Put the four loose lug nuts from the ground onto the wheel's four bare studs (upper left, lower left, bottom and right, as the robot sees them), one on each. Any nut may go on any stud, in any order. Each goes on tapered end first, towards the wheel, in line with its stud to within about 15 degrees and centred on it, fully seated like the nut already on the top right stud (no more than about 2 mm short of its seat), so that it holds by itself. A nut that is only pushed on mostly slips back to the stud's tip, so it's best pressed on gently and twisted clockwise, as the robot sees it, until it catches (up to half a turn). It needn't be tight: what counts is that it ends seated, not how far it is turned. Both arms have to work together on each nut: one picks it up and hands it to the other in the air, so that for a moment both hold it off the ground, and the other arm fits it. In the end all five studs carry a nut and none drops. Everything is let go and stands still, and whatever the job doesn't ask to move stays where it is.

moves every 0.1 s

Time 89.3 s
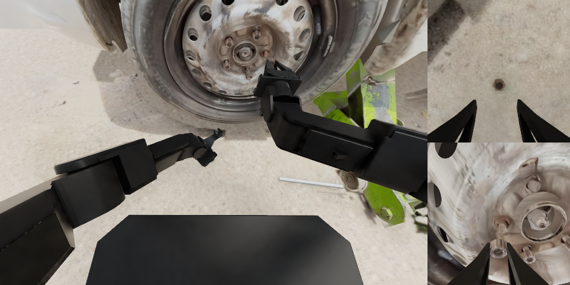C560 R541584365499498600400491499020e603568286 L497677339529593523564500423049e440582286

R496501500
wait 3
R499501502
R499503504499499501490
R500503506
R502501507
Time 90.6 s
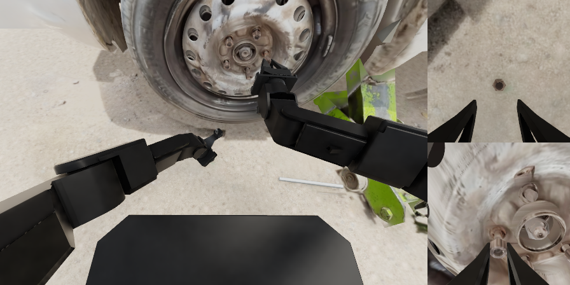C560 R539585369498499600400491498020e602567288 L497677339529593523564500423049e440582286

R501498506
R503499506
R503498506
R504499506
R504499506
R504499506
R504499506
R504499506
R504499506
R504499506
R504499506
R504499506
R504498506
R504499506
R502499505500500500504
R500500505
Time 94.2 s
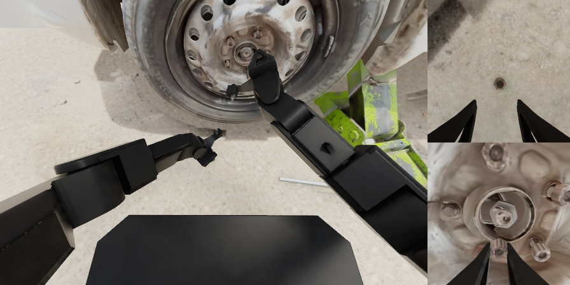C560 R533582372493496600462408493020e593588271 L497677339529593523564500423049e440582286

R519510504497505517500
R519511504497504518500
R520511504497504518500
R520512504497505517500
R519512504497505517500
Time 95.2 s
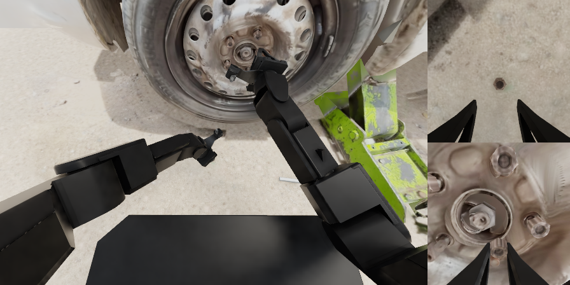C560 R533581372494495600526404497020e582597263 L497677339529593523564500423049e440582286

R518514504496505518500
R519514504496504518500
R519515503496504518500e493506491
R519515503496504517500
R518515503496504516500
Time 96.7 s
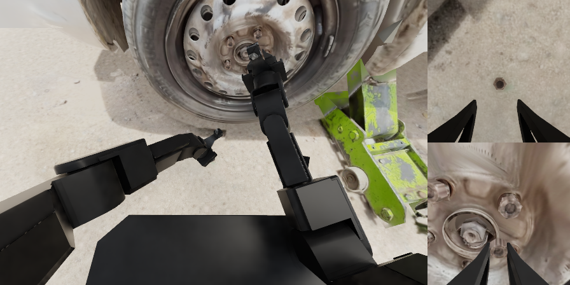C560 R533582372497497600588453502020e566602256 L497677339529593523564500423049e440582286

R517510496499503498500
R517510496499503498500
R517510496499503498500
R517510496499503498500
R516508498499503498500
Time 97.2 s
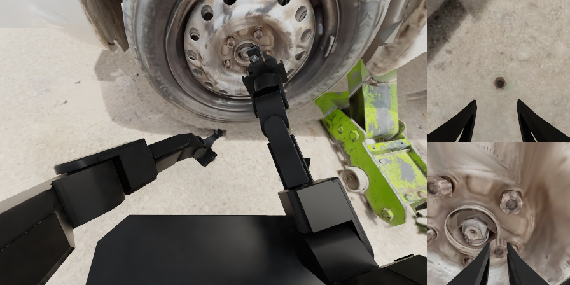C560 R534582371496497600588453502020e567603255 L497677339529593524564500423049e440582286

R515507499499503498500
R515507499499503499500
R515507499499503499500
R515507499499503499500
R515507499499503499500
R515507499499503499500
R515507499499503499500
R515507499499503498500
R515507499499503498500
R515507499499503499500
R515507494498503499490
R515507489499503499490
R514509477499502499490
R512514468497502499490
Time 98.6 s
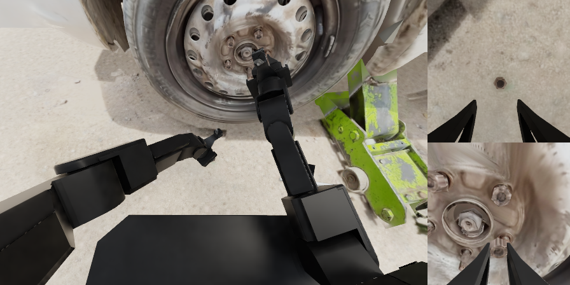C560 R538584366499499600588452500020e569604251 L497677339529593523564500423049e440582286

R506509475499501496490
R498494488502499494490
R496489497503499484490e518496508
R496490498502499474490
R494491500502497465490
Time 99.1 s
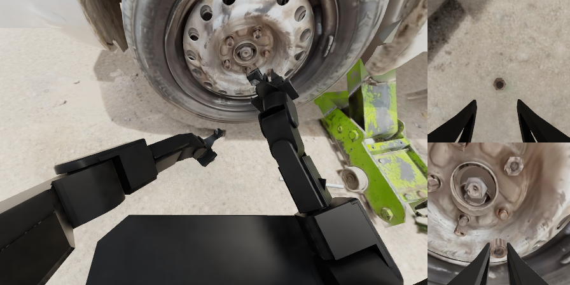C560 R541588360502501600569428500020e578603247 L497677339529593523564500423049e440582286

R494487500503497461490
R493488499502497460490
R493489499502497459490
R492488499502496459490
R492487499503497459490
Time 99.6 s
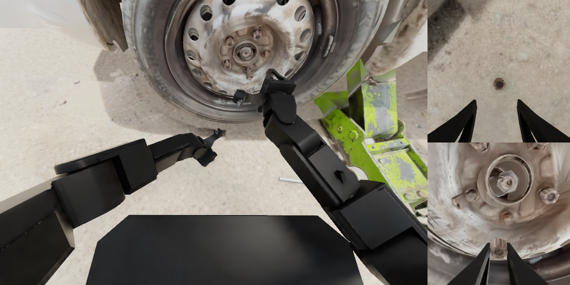C560 R541588360502502600498400502020e594595256 L497677339529593523564500423049e440582286

R493487498503497459490
R491490498502496460490
R492489497503496460490
R492490497502497459490
R491490497502497459490
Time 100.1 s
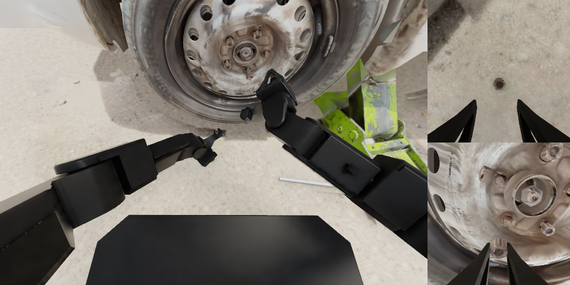C560 R542587359502501600428431502020e604582269 L497677339529593523564500423049e440582286

R489490497502496460490
R491492498502497462490
R492493498502497463490
R492495501501497473490
R492494504501497483490
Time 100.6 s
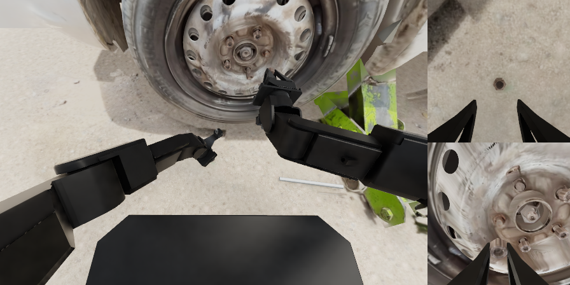C560 R540585358500500600401484500020e605568285 L497677339529593523564500423049e440582286

R496496510501498491490
R496497516501498496490
R501498519
R499499517
R497498511
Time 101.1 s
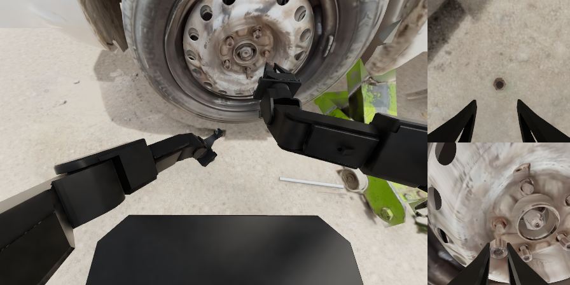C560 R541585364498499600401490498020e604564289 L497677339529593523564500423049e440582286

R496497507
R494497504
R493497503
R493497502
R493497502
R493497502
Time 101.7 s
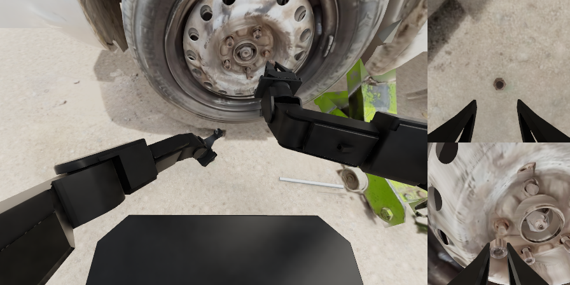C560 R541584365499499600400490499020e604563289 L497677339529593523564500423049e440582286

R493498501
R494499500
R498501500
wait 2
R501500502
R502501505
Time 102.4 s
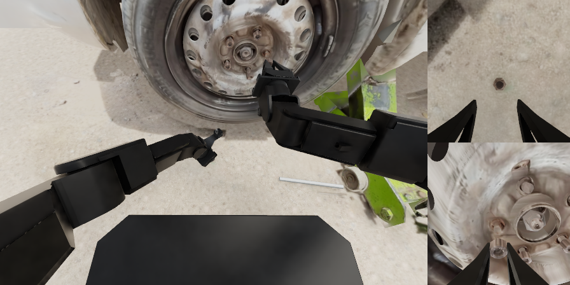C560 R540584366498499600401490498020e603563290 L497677339529593523564500423049e440582286

R502501507
R503501507
R501501507
R500500508
R500500505
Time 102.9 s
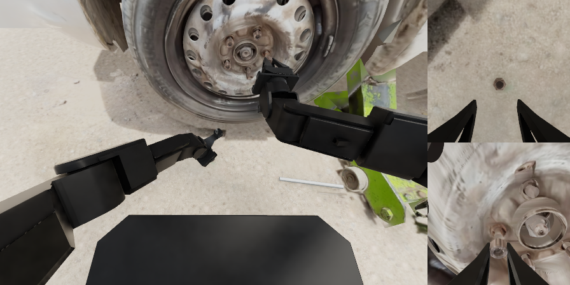C560 R540584369498499600400490498020e603562291 L497677339529593523564500423049e440582286

R501499506
R501500507
R501499506
R502501503
R501501501
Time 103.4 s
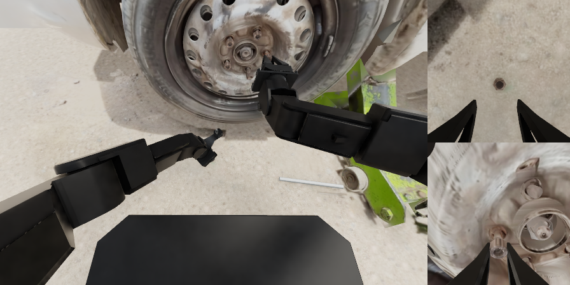C560 R540584371498499600400491497020e602561292 L497677339529593523564500423049e440582286

hold
R502501501
hold
R501502500
R501502500
R501502500
R501503500
R501502500
R501502499
R501502499
R500502499
hold
R500501501499500500504
R500500503
R500500504
R500500505
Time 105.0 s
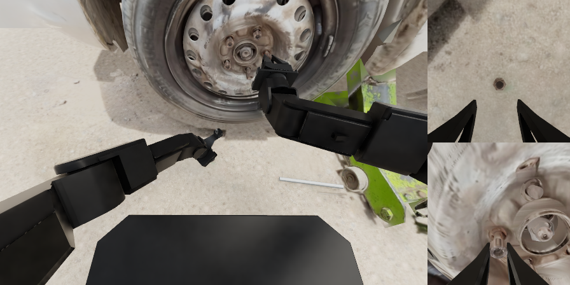C560 R540584371497500600401490497020e602561292 L497677339529593523564500423049e440582286

R500500506501501508500
R500500507501501516500
R502500507501501519500
R503500506500502519500
R504501506499502519500
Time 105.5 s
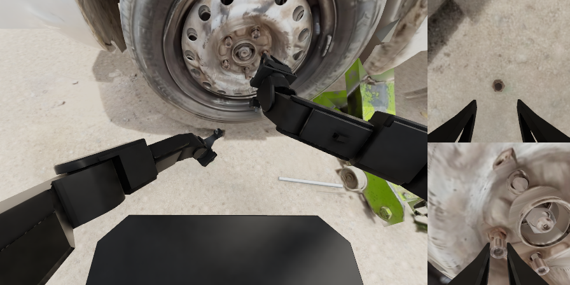C560 R539584372496499600408462496020e603568286 L497677339529593523564500423049e440582286

R504501506500502519500
R504501505500502519500
R504501505500503519500
R503501505500503518500
R503501505499502518500
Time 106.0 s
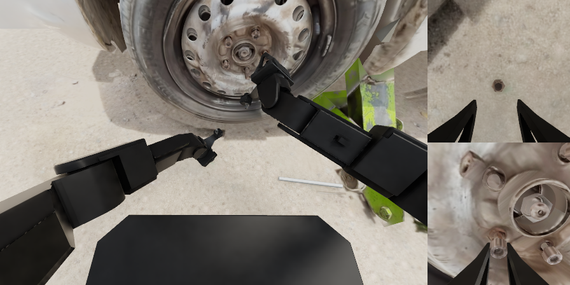C560 R539584372497498600424435496020e602575280 L497677339529593523564500423049e440582286

R503501505499502519500
R503501506500502519500
R503501506500502519500
R503501505500502518500
R503502505500502518500
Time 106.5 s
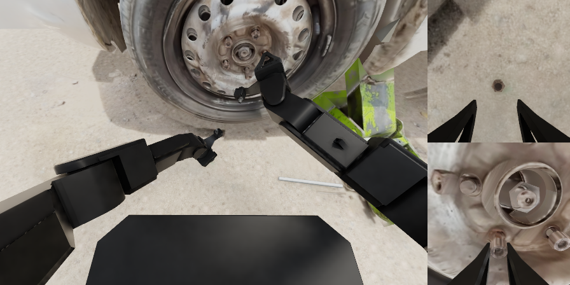C560 R539584372497498600454411497020e599582274 L497677339529593523564500423049e440582286

R503502505499502519500
R503502504499502519500
R503501504500502518500
R503501503500502518500
R503501503499502519500
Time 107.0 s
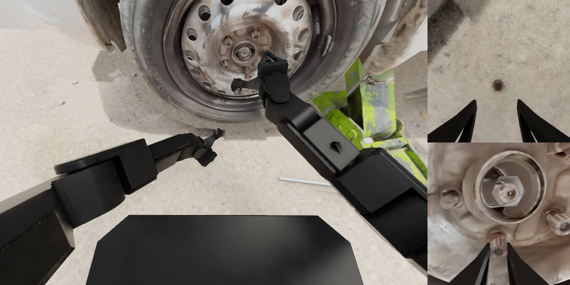C560 R539584373498498600487401498020e595588269 L497677339529593523564500423049e440582286

R503501503499502519500
R502501502500501518500
R502501502500501518500
R502501502500502519500
R502501502500502519500
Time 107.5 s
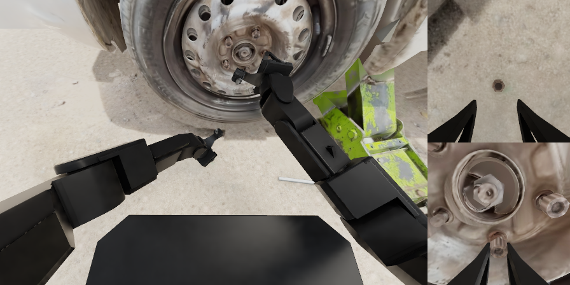C560 R539584373498498600518402499020e590592265 L497677339529593523564500423049e440582286

R502500502500501519500
R502500502500501519500
R502500501499502519500
R502500502499502519500
R502500502500501518500
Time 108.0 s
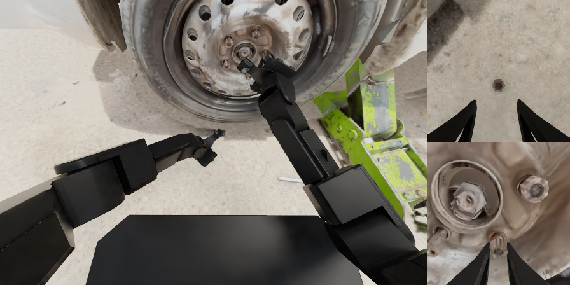C560 R539584373499499600554416500020e582597261 L497677339529593523564500423049e440582286

R501500502500501518500
R501500501500501519500
R501500501500501519500
R501500501500501518500
R501499501500502519500
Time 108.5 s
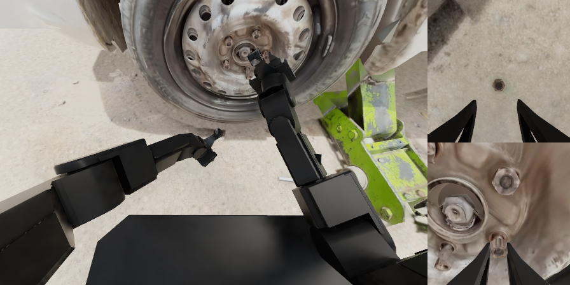C560 R539584373499499600580440500020e576600258 L497677339529593523564500423049e440582286

R501499501499502519500
R501499498499501511500
R500500500500500500500
R500500500500500500500 B500500500
hold
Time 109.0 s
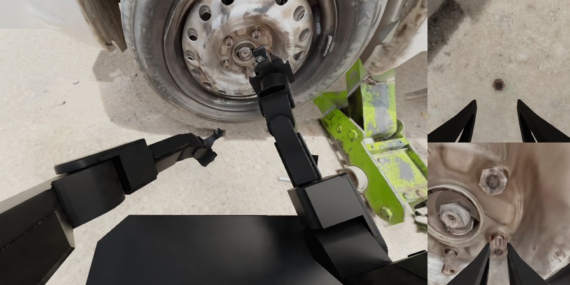C560 R539585373500499600586449500020e573601257 L497677339529593523564500423049e440582286

hold
hold
hold
R500499500500500508500
R500500500500500516500
R501500500500501519500
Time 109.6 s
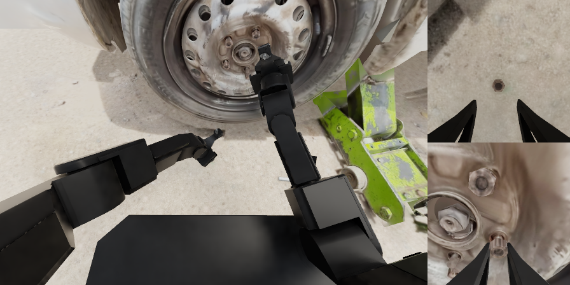C560 R539585373499500600592462501021e570602256 L497677339529593523564500423049e440582286

R500499499500501519500
R501500496500501511500
R501501493500501504504e505501496
R501501493e510501497
R500500494
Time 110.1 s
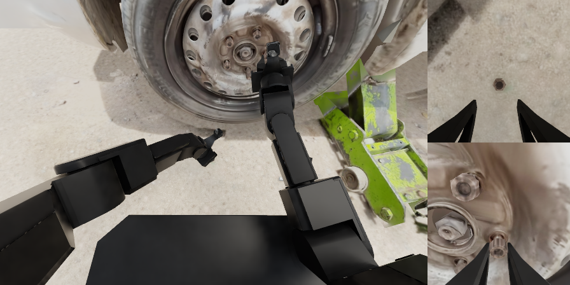C560 R540585373502500600597477499021e567603256 L497677339529593523564500423049e440582286

R499500494
R499500494
R499500494
R499500494
R499500494
R499500495
R499500495
R499500494
R499500494
R498500495
R499500495
R499500495
R499500495500498498529 L501503500
R499500496500498498529 L502505501
R501501496501499498520 L504513501
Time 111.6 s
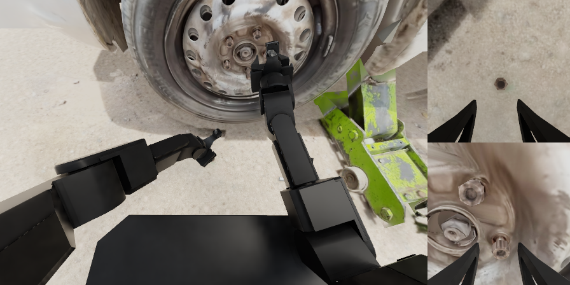C560 R539584372500499600597476500048e568603255 L497678339529593524564500423049e442582286

R503504498 L509519502
R501504485 L510519502
R501501474 L505517503
R499501460501497501500e516508466 L498513504
R497501453502494502500e521507460 L495510503
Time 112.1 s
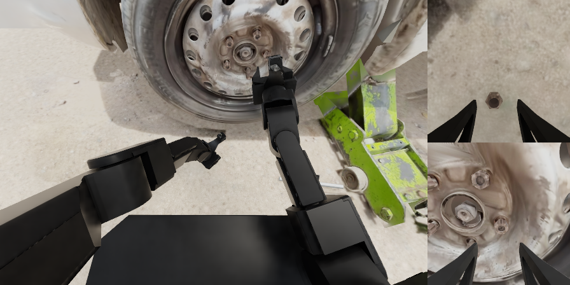C560 R539586361497500600597477502050e573604246 L501685339530592523564499423049e455582288

R492502456505482505500 L497507503
R487504461507473509500 L500506502
R491508465507469507500 L502505503
R488512465506464509500 L502504502
R489516466504463508500 L500503502
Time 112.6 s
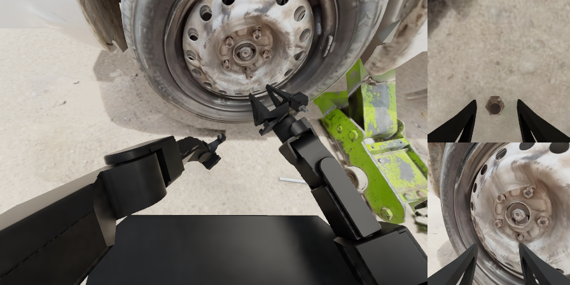C560 R529587338444481580582493556050e595600235 L501687340530593523564499423049e462581290

R489524469500463506500 L498502501
R489524473499463504500 L498501502
R489517479500464503500
R489512489500473502500 L501500502501501501460
R486511496499480500500 L503500501501501500460
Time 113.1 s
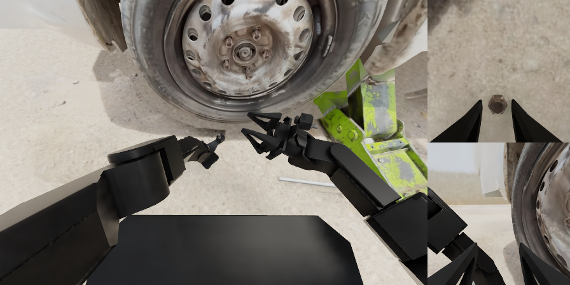C560 R521594321409473531533500595050e609590247 L500688340529593524564500423027e463581290

R482505501499489499500 L504500500501501500475
R480499510500497499500 L502500500500501500491
R482494509 L501496500500501500491
R482493508 L500491501500500500491
R490494508 L505471498500500496490
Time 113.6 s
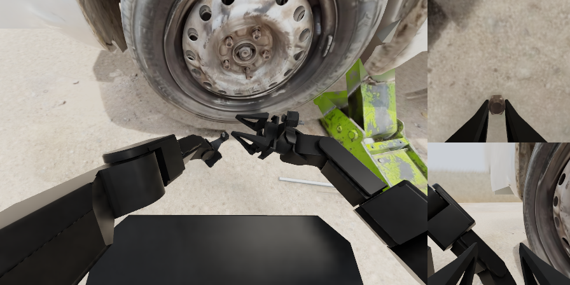C560 R515595321406475525526500597050e607590253 L503684341527593523563501422019e458581290

R495495507 L495458497499498496490
R496496507 L501441492495496488490
R496496506 L511427490493495481490
R496496506 L515424491492493475490
R496496506 L510430489489490474490
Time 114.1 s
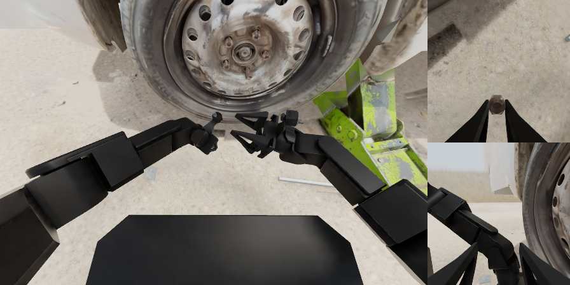C560 R514595322407475525526500597050e606590253 L503655338547587513569473433019e429580283

R497496505 L502438487487489475490
R498498503 L499439487487489475490
L497439489487488476490
L498437489487488476490
L498437489487489476490
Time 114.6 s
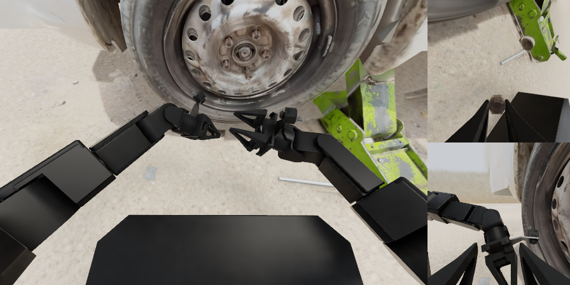C560 R514594323407474525526500597050e605590254 L505627332576564506560432458019e417582273

L498437488488489476490e486512469
L496439489488488477490e490513469
L497438487487488476490
L496449490491491482490
L495459493495493486490
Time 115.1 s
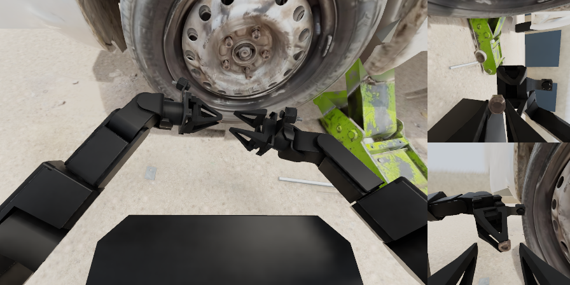C560 R513594323407474525526500597050e605590254 L507596327595529511530405490019e413588261

L495477496497496492490
L496490497499498497490
L496497498
L496498499
L496500499
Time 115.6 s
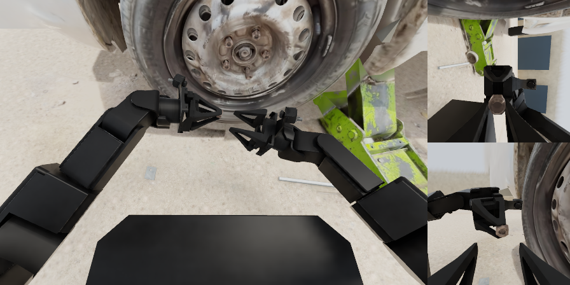C560 R513594323407474525526500597050e605590254 L506592326596525512526404493019e413588259

L495500499
L495500499
L496500499
L497500500
L498500500
L498501500
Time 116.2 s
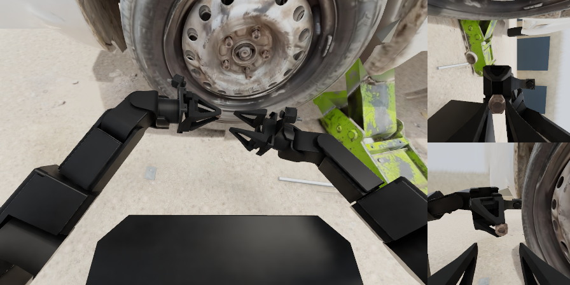C560 R513594323407474525526500597050e605590254 L506591326596524512525403493019e413589258

L498501500
L498501500
hold
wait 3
R498500500
R496500501
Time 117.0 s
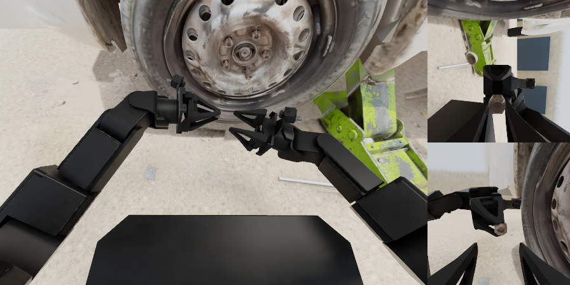C560 R513594323407474525526500597050e605590255 L505591326596524513525403493019e413589258

R489497504
R483496506
R480494507
R481495506
R489498504
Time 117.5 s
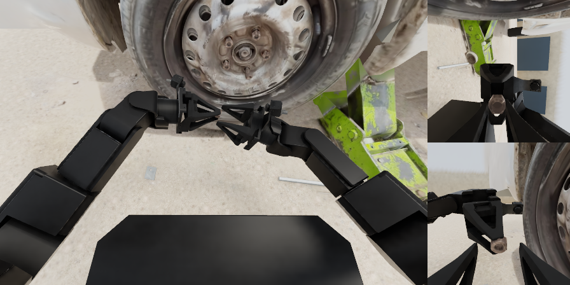C560 R506592326407474525526499597050e600591258 L505591326596524513525403493019e413589258

R495500502
R499502501
R499502501
hold
hold
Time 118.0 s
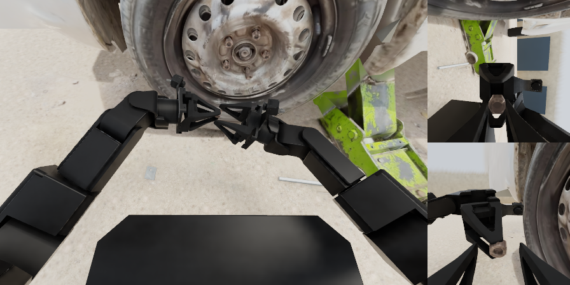C560 R504591326407474525526500597050e599592259 L505591326596524513525403493019e413589258

hold
hold
R500501500500500500460
R500501499500500500460
R500500500500500500474
R500500500500500499490
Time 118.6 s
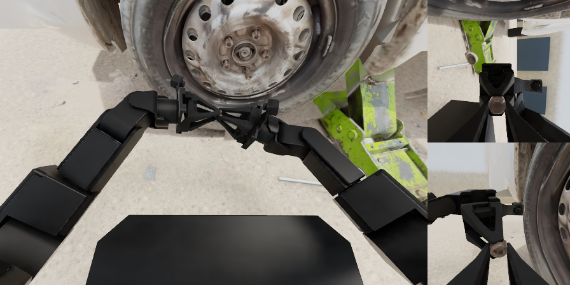C560 R504591326407474525526500597020e599592259 L505592326596524513525403493019e413588258

R500500500500500500490
R500500500500500500490
hold
L500501500500500500532
L500501500500500500532
